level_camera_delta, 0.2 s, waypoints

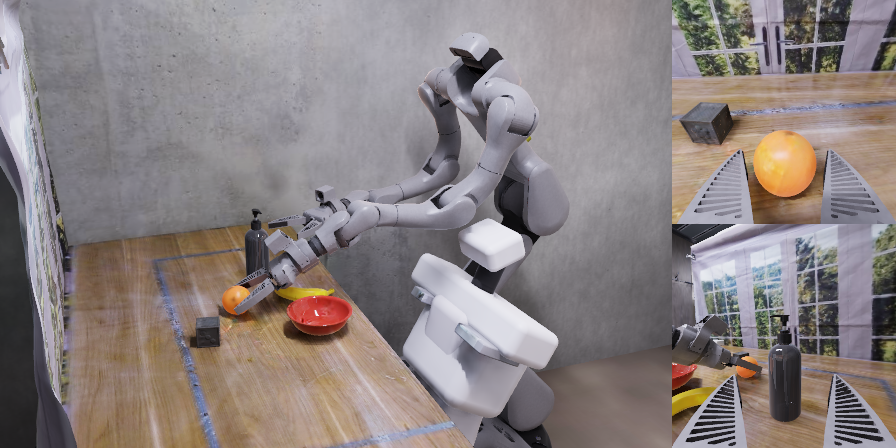R -153 722 1918, -69 2 -72, -72 1 69, 118. L -260 800 1612, -83 51 -21, -24 0 97, 105. Camera 838, 0 34 94, 100 0 0

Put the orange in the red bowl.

R499499499500500500501 L500500500500500500460
